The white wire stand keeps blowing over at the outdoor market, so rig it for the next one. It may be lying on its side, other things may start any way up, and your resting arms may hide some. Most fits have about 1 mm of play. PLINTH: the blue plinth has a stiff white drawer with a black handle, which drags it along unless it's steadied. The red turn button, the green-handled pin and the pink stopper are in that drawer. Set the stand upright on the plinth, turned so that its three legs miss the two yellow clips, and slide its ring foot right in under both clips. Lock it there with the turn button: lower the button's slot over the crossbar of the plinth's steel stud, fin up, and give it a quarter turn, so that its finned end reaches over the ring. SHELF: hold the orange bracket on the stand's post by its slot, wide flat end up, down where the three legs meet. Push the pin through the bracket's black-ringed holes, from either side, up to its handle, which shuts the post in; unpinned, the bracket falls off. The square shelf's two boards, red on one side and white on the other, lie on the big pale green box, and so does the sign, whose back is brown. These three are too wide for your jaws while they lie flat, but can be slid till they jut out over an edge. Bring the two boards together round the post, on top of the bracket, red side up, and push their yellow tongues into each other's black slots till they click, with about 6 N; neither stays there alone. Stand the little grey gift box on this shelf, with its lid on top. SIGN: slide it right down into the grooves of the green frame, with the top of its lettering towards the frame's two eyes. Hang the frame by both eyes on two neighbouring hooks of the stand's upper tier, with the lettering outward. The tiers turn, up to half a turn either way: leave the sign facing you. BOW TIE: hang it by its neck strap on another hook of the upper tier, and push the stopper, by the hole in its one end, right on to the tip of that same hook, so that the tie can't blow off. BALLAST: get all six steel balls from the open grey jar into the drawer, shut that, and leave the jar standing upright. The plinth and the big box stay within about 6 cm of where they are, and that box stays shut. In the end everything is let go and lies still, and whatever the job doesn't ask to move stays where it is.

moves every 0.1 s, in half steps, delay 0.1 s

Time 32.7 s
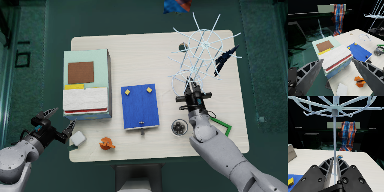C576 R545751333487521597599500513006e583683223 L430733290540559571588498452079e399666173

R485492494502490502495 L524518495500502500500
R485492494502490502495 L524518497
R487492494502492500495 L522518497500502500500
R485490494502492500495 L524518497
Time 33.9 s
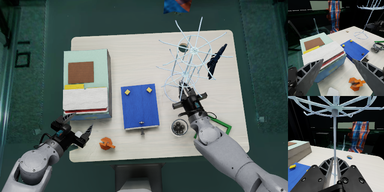C576 R536750327467522592594500534006e586680223 L444745287543558569585499448079e403672174

R485490496502492500495 L522518497
R483490496502492502495 L522518497
R481492494502490502495 L524518497500502500500
R483492494502490500495 L524518497
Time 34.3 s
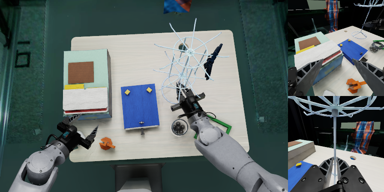C576 R532750325461521589592501540006e587679223 L448749286544558568585499447079e405674175

R485492494502490500495 L524518497
R481492494502490502495 L524518497500502500500
R481490496502490502495 L524518497
R483492496502490500495 L524518499502504500500
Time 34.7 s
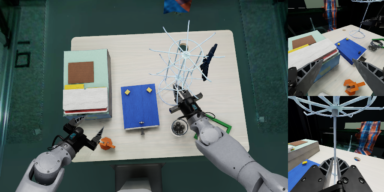C576 R529750324454521586588501547006e587679224 L453752286545558568584499446079e407676176

R485492496502492500495 L524518497
R483492494502490500495 L522518497
R479492493502490502495 L524516497
R479492495502490502495 L526518497500502500500
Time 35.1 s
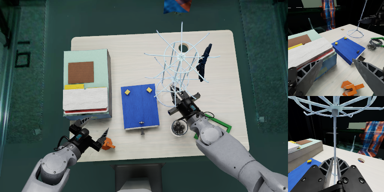C576 R526749322449521583585500552006e588678224 L457756285546558568583499444079e409678177

R479494493502490500495 L524518497
R479494495502490500495 L524518497500502500500
R479494493500490502495 L524518497500504500500
R481492494500492502495 L524518497
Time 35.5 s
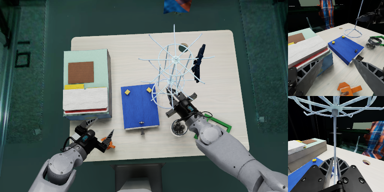C576 R521749320443521579581500559006e587678225 L462760284547558566582500443079e412680178

R483494494502492500495 L522516497
R477494493502490500495 L518512498
R473494491502488502495 L514508500502502500500
R471494492502488502495 L512508500
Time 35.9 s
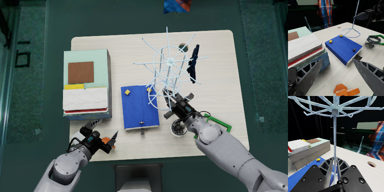C576 R517750318437522575577500564006e587678226 L465762283548558566581500442079e413682179

R471494492502488502495 L510508499
R470496490500488502495 L510508499
R471496492502490500495 L510508499
R477494495502492500495 L510506501
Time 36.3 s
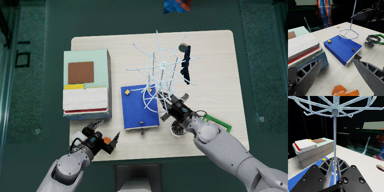C576 R512750315431522570571500570006e586679227 L467764283548558566581500441079e414682179

R477494493500490502495 L510504501
R473496491500490502495 L510506501500502500500
R471496492502490502495 L510508499
R468496490502488502495 L510506499
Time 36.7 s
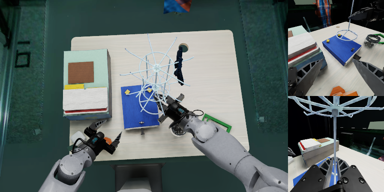C576 R507750313427522564566500575006e585679228 L469765283548558566581500441079e415683180

R471494492502490502495 L510506499
R473494491502490502495 L510506501
R475496491500490500495 L510506501500502500500
R484496498 L506504501
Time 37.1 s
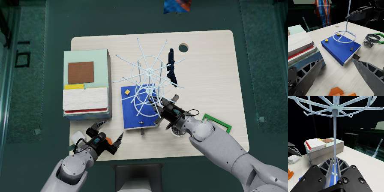C576 R502751311423522559561500579006e584680230 L470767282548558566580500441079e416684180

R484492498502494502495 L506502499
R479492495502492502495 L508504499
R481494494502494502495 L508504499
R483496496502494502495 L506504501
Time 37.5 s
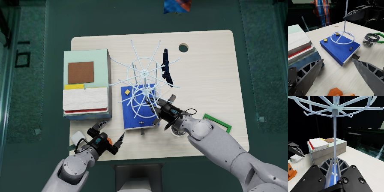C576 R499751309420522556557500582006e583680231 L471768282549558565580500440079e417684181

R483496496500494502495 L506504501
R484494498500496502495 L506502499
R486494498502496502495 L504502499
R487494496 L504502499
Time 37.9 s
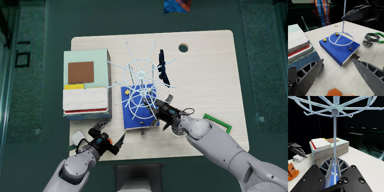C576 R497751308418522553554500584006e582681231 L472768282549558565580500440079e417684181

R488494498502496502495 L506504499
R488494498500496502495 L506502501502502500500
R488494500500496502495 L504502501
R488494500502496502495 L504502499
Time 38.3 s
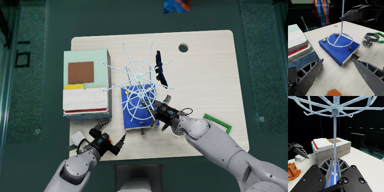C576 R495751307417522551552500585006e582681232 L473769282549557565580500440079e418685181

R488494500502496502495 L506502499
R488494498 L506502499
R488494498500496502495 L504502501
R488494498500494500495 L504502501
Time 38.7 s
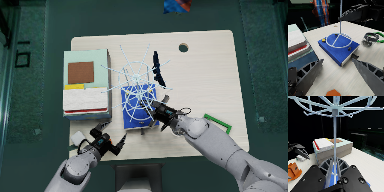C576 R493751306415521548550501587006e581682232 L473769282549558565580500439079e418685181

R488494500 L504502501
R492492501
R494492501
R496494501
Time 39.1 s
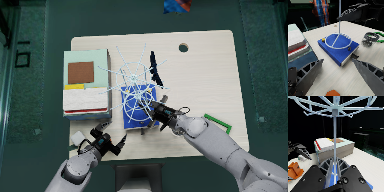C576 R492751306415522547548500588006e581682233 L474769282550557565580500439079e418685181

R496494501
R496494501
R496494501
R496494501
R496494501
R498496500
hold
